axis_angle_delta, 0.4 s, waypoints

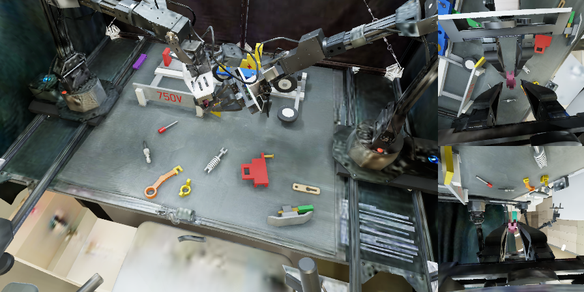R -57 -11 174, -43 77 -47, -87 -49 0, 17. L -70 7 190, 11 -20 -97, -87 -50 0, 42. Camera -563 -161 708, 57 15 -81, 25 -97 -1

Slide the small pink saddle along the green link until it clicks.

right position: -0.2 0.1 0.2; rotation: 0.77 0.64 0.09 0.4; gripper: 0.4
left position: 0.2 0.2 0.0; rotation: 0.96 -0.24 0.16 0.1; gripper: 4.2
